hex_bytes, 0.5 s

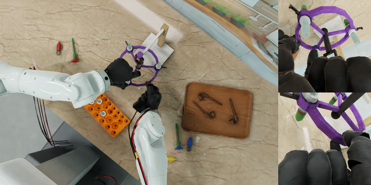R 43 1188 165, -13 2 99, -7 -100 1, 12, tips -22 -120 185, -6 -144 193, -24 -119 109, -11 -114 98, 0 -120 88. L -35 1106 169, 16 97 -16, 60 3 80, 31, tips -44 132 201, -34 165 195, -32 128 106, -16 126 95, -5 130 83. Camera 1292, 0 99 11, 100 0 0

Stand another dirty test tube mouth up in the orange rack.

800800800800800800FFF8008008008008008008008008008008008008008008008677ED885805776823A30800800800800800800800800800800800800800800800
